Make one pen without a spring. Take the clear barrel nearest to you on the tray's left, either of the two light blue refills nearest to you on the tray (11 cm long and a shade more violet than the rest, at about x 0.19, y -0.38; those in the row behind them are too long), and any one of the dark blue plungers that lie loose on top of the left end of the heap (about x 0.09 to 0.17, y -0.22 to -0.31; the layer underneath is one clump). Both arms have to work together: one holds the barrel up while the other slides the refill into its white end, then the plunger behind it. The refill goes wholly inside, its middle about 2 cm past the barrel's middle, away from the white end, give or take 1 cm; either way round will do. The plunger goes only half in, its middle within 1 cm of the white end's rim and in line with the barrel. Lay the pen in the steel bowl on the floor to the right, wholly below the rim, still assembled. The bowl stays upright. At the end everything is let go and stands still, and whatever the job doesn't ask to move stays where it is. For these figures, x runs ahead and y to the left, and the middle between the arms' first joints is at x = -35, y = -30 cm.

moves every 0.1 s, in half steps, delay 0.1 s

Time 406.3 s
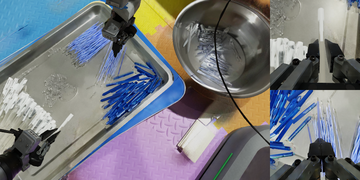C576 R483670320478587456411500546002e586579348 L445671266541574553579499439011e471605157

R447486430500530500499 L511490545500502500490
R453490435500518500499e477518491 L512490539e487486529
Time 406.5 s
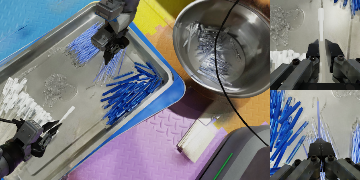C576 R477668313472587460419500558002e585579348 L447669272542574553579500438011e470605160

R467496454498508501499 L506494526e488480517
R477496467 L500496516
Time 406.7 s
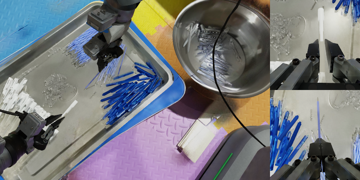C576 R473668307470587462422500562002e583581347 L448668275542574553578500438011e469604163

R490500488 L501498510
R495498497e493490498 L499498506
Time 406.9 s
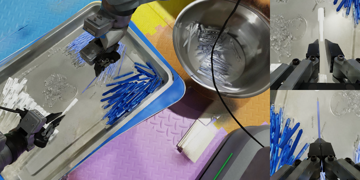C576 R471668304469587461422500562002e581582346 L449668276542574552578499438011e468603163

Re497490500
R499500506
